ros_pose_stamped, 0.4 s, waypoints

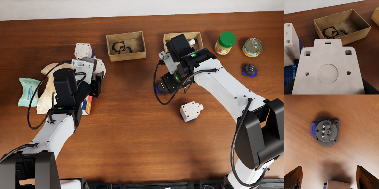R 368 -80 116, 20 13 -97, 48 -88 -2, 60. L 405 201 145, 81 -29 -52, -32 -95 2, 54. Camera 19 37 900, 36 0 -93, -3 -100 -1
right_pose: {position: {x: 0.3681, y: -0.0799, z: 0.1159}, orientation: {x: -0.962, y: -0.246, z: -0.115, w: 0.039}}
right_gripper: {position: 0.0596}
left_pose: {position: {x: 0.4046, y: 0.2015, z: 0.1446}, orientation: {x: 0.860, y: -0.137, z: 0.484, w: 0.090}}
left_gripper: {position: 0.0538}

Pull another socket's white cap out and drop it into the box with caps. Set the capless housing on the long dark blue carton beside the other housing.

right_pose: {position: {x: 0.3531, y: -0.0734, z: 0.0799}, orientation: {x: -0.976, y: -0.201, z: -0.078, w: 0.018}}
right_gripper: {position: 0.0605}
left_pose: {position: {x: 0.4083, y: 0.2566, z: 0.1482}, orientation: {x: 0.860, y: -0.061, z: 0.505, w: 0.038}}
left_gripper: {position: 0.0400}
